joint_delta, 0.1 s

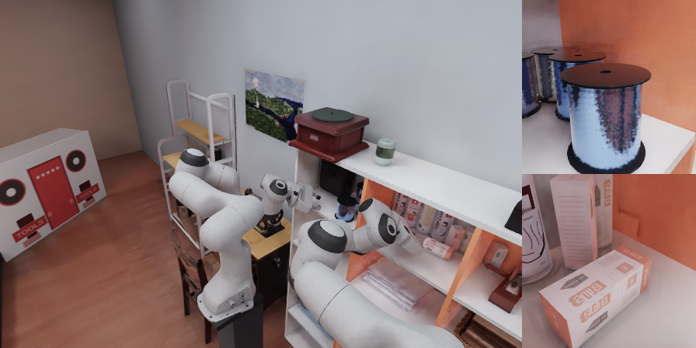R joints -88 -81 108 -104 32 148 112, 637 -30 61, 61 -53 -59, -65 -76 0, 78. L joints -75 -78 108 -144 7 171 139, 524 391 73, 63 -70 -34, -74 -67 0, 77. Camera -411 -365 842, 54 70 -47, 79 -61 0

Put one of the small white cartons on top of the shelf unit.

R394492521627499435518500 L500500500500500500500501
